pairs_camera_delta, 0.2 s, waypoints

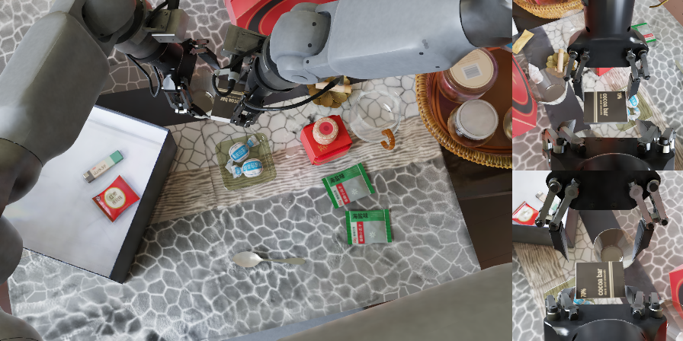R -33 -117 1109, -33 17 93, 21 -95 25, 70. L -74 -133 1089, 47 32 83, -21 95 -25, 87. Camera 1200, 0 -25 -97

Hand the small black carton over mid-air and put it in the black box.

R: rotation rx=-0.1 ry=+0.0 rz=+0.0 grip=-15 | L: position x=+6 y=+6 z=+11 rotation rx=-0.2 ry=+0.1 rz=-0.1 grip=+1
